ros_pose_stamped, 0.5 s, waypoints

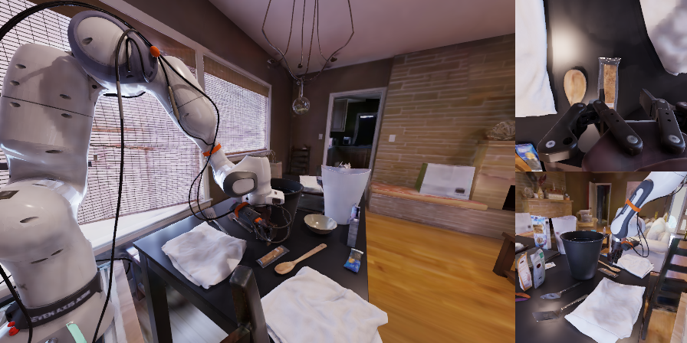R 520 -138 103, 12 -2 -99, 6 100 -1, 54. Camera 89 -526 510, 69 69 -22, 70 -71 1
pose: {position: {x: 0.5196, y: -0.1383, z: 0.1028}, orientation: {x: 0.032, y: 0.998, z: -0.006, w: 0.058}}
gripper: {position: 0.0542}

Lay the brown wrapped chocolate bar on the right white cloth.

pose: {position: {x: 0.5583, y: -0.1514, z: 0.0166}, orientation: {x: 0.026, y: 0.997, z: -0.002, w: 0.072}}
gripper: {position: 0.0538}
